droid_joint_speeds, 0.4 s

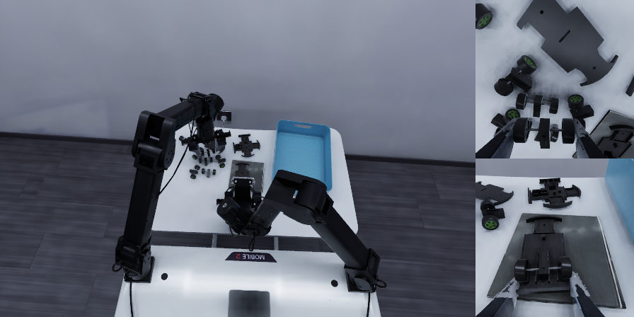R joints 66 136 55 36 57 39, 302 26 14, 91 1 -42, 1 -100 0, 49. L joints -20 135 107 -61 -1 -35, 424 156 59, -3 1 -100, 27 -96 -1, 51. Camera -169 36 938, 54 1 -84, 4 -100 1

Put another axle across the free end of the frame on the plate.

[0.00, 0.00, 0.00, 0.00, 0.00, 0.00, 0.52, -0.24, 0.14, 0.20, -0.11, 0.03, -0.02, 0.55]
